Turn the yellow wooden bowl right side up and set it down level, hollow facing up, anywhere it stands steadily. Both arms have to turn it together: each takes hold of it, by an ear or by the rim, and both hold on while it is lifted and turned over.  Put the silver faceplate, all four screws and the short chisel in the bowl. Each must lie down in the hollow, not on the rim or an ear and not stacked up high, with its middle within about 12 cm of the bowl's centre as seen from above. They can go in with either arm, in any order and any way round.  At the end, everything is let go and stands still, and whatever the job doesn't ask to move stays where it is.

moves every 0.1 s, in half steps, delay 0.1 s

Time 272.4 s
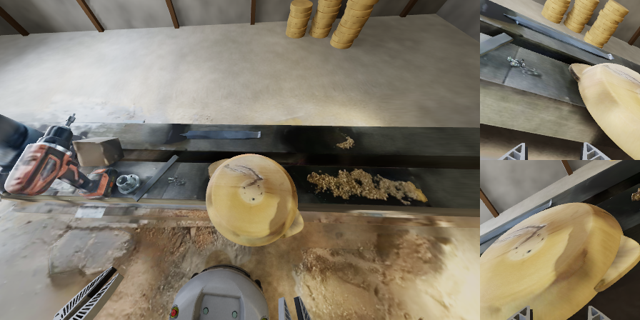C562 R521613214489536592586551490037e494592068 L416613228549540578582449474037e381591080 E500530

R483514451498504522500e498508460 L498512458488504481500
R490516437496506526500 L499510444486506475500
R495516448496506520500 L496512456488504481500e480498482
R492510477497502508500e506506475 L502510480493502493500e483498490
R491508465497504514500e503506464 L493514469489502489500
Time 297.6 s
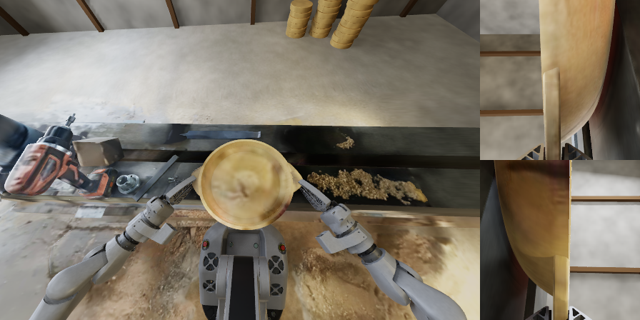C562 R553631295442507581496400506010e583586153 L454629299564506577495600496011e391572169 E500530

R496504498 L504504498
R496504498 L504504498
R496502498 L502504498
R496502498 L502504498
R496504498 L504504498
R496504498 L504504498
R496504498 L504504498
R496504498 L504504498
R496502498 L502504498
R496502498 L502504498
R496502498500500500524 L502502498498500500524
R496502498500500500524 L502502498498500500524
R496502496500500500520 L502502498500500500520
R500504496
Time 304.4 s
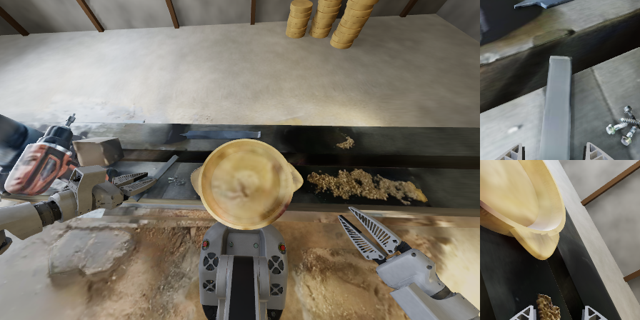C562 R575616263463535586543424550032e595576106 L409632302536574557585499448041e380558169 E500530

L505502512
L504502510
L505502512
L504504510
L504502510
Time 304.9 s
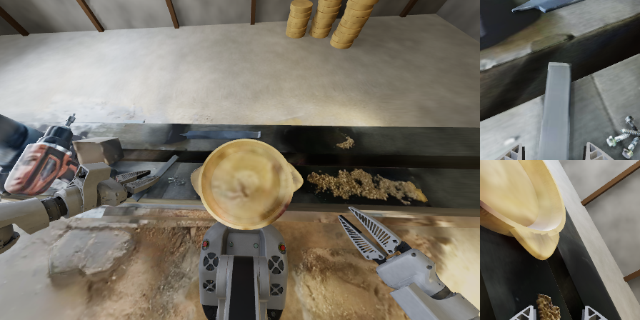C562 R575616263463535586543424550032e595576106 L411633304536574557585498448041e381558172 E500530

L504504510
L502508508
L502508508500502502500
L500510506
L500510504
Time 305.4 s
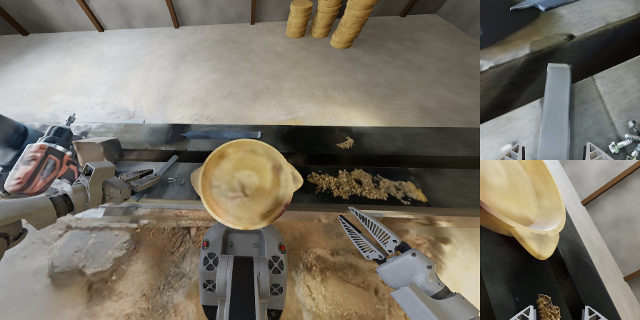C562 R575616263463535586543424550032e595576106 L412635306536574556585499448041e382558174 E500530

L500512502
L500510500
L500506500
L498504500
L498506500
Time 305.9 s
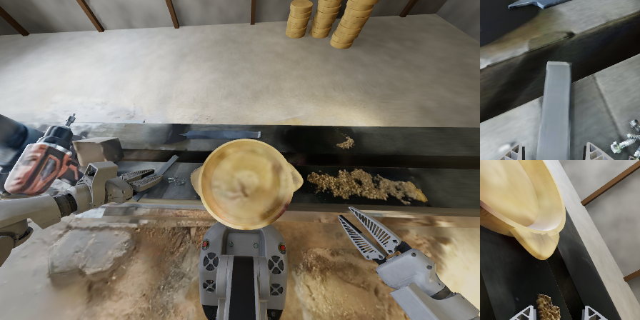C562 R575616263463535586543424550032e595576106 L412636306536574556585498447041e383558174 E500530

L498508500
L498506500
L498506500
L498506500
L498506498
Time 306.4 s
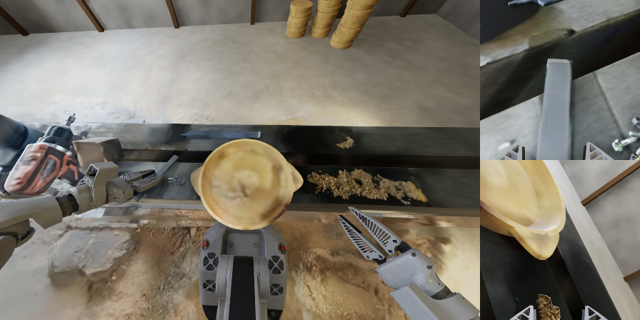C562 R575616263463535586543424550032e595576106 L412637306536574556585498447041e383559175 E500530

L500500500
hold
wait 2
L498502500500500500460
L498502500500500500460
L500500500500500500477
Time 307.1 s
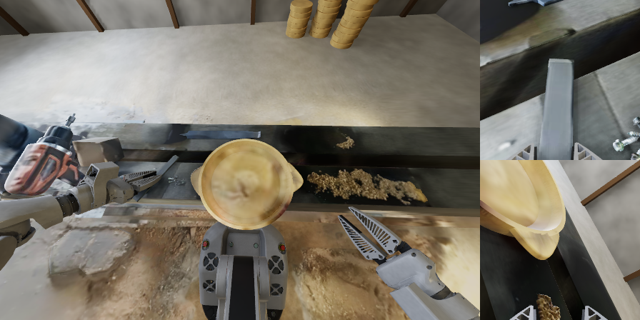C562 R575616263463535586543424550032e595576106 L412637307536574556585499447024e383559175 E500530

L500500500500500500477
L500500500500500500477
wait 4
L506482498
L512462497
L526432499
L538414496
L554426495
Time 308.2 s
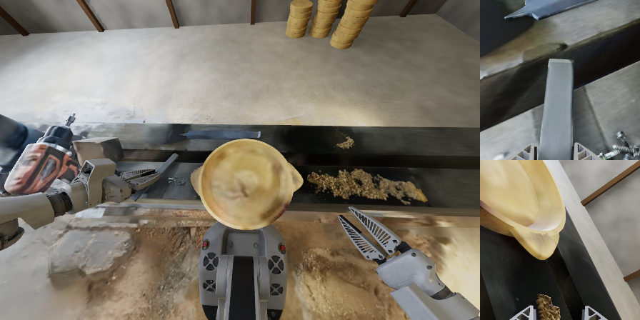C562 R575616263463535586543424550032e595576106 L416629306536575556585499448024e382558174 E500530

L564450495502502500490
L566468493
L570480493500504498490
L578490492500506498490
L578494492
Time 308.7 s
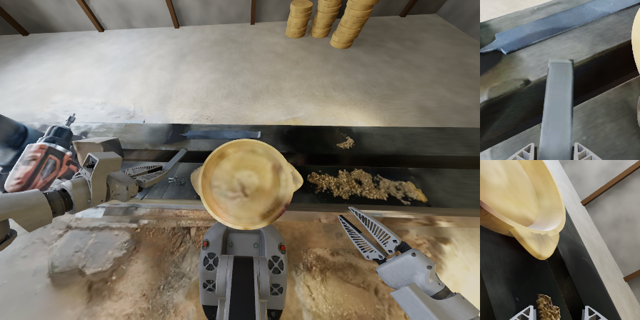C562 R575616263463535586543424550032e595576106 L430620304536575556584499446024e384559176 E500530

L576494492
L580496490502504498490
L578496490
L574496492500504500490
L576498490e525510519
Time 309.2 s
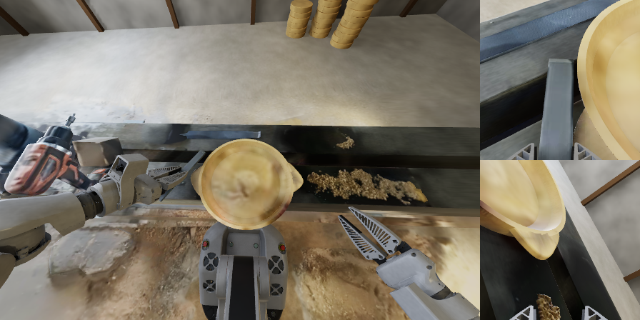C562 R575616263463535586543424550032e595576106 L448620302538574555583499444024e390565179 E500530

L572492495502504500490
L574492492
L576492492502504498490
L574494492
L572494495502504500490
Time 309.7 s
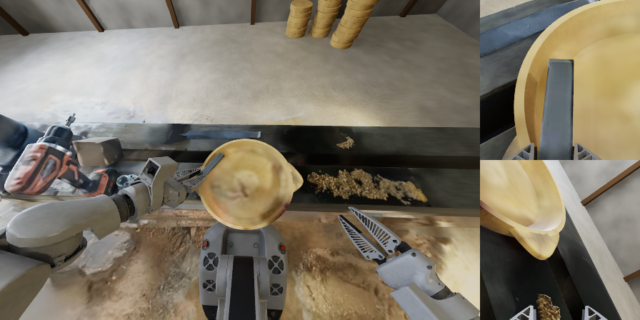C562 R575616263463535586543424550032e595576106 L465620300539574554582499442024e397568183 E500530

L578494492
L574492494502504498490
L566490497
L572492495500504500490e519488527
L572494493e521488527
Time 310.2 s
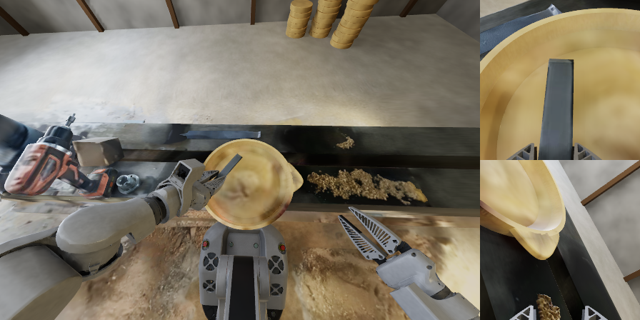C562 R575616263463535586543424550032e595576106 L483620297541574553580499440024e404569187 E500530

L566490499
L572492497502502498490
L576492492
L572508493500504498490
L570520493
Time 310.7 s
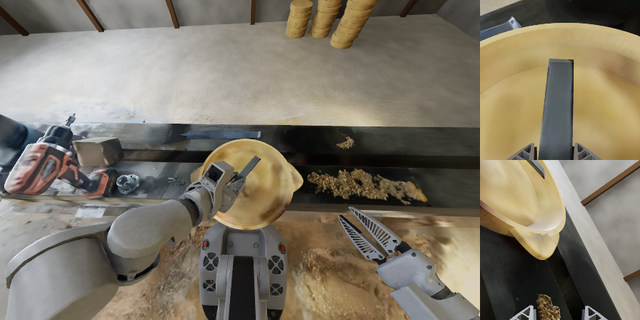C562 R575616263463535586543424550032e595576106 L499620295541575552579500438024e411569192 E500530

L560522495502504498490
L536526500e500492508
L516530501e488488507
L498526508
L500520508
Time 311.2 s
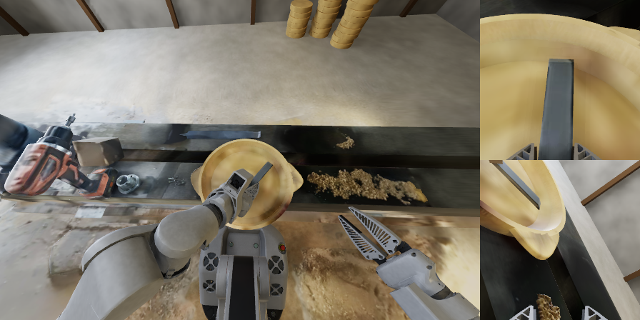C562 R575616263463535586543424550032e595576106 L509628294543574551577500436024e414569194 E500530

L504518502
L502512502
L502510500e488486509
L500510502e486482509
L494506508
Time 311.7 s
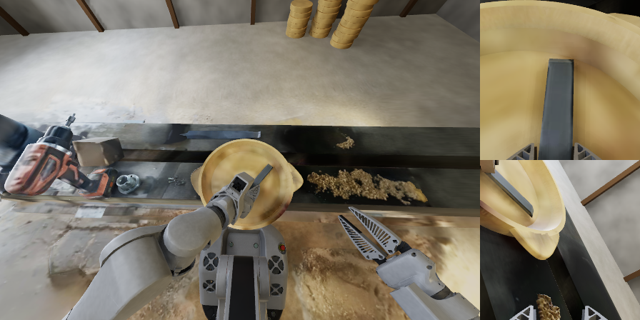C562 R575616263463535586543424550032e595576106 L510633293543574551577499436024e413568194 E500530

L496506508
L502510502
L500506502500500500518
L500502502500500500518e496492504
L502500502500500500517
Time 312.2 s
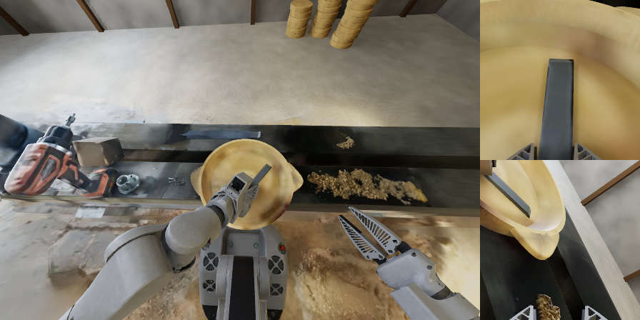C562 R575616263463535586543424550032e595576106 L510635294543574551577500436031e412567195 E500530

L500498504500498500505
hold
L504498498
hold
hold
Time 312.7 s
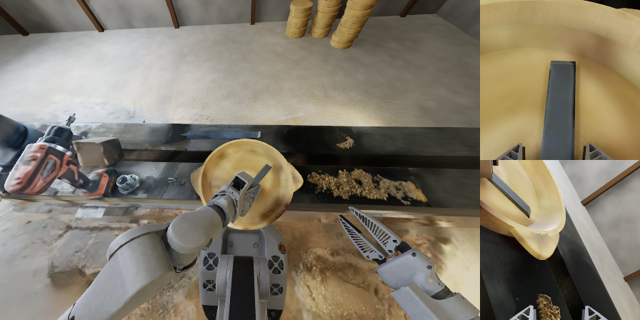C562 R575616263463535586543424550032e595576106 L510634295542574552578500437041e412566195 E500530

hold
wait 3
L496474498504500496500
L490448498508500494500
L464434496510494494500
L444432493510490494500
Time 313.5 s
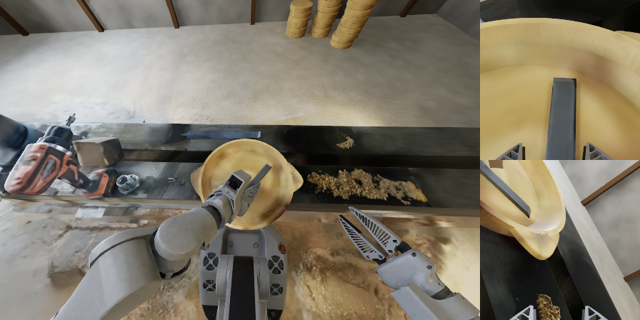C562 R575616263463535586543424550032e595576106 L508626295544571555578500438041e409567193 E500530

L431464489508486496500e450508456
L427494485504484498500e454508454
L428500491502482498500
L432504491502482498522
L431508489502482498522
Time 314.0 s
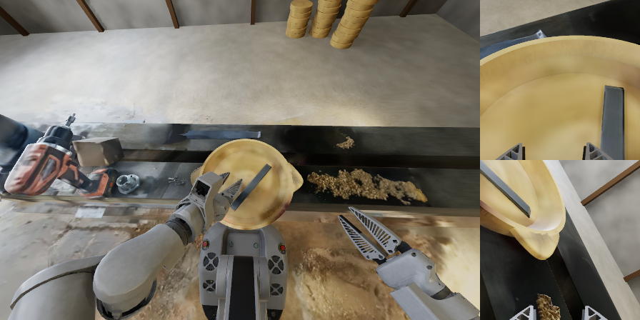C562 R575616263463535586543424550032e595576106 L491618294538566564586500449046e399569183 E500530

L433508489502482500512e468502459
L435508489502482500500e468498461
L428504493504482500500
L430504493502482498500
L433508489502482498500
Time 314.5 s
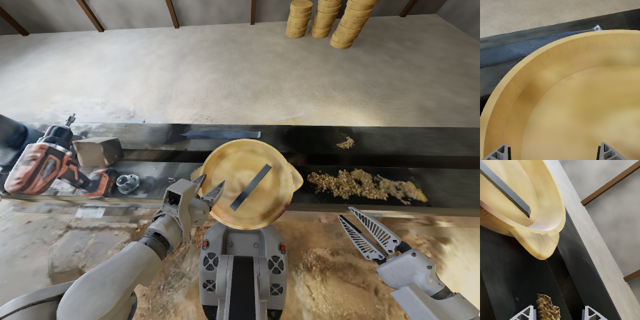C562 R575616263463535586543424550032e595576106 L473618293528564572593500464062e393571173 E500530

L431508489502482498500
L433508489500484500500
L433508491500484500500
L432508491502482500500
L433510491502482500500
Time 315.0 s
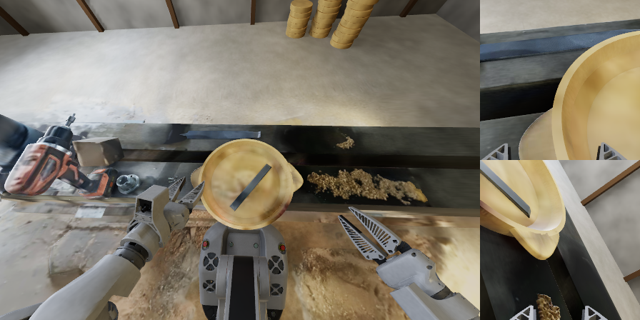C562 R575616263463535586543424550032e595576106 L455619292517563576598500479062e389573164 E500530

L433510491500482500500
L430508491500482500500e506518464
L435508491500482498500e510522465
L437516489498484498500
L432514491498482500500
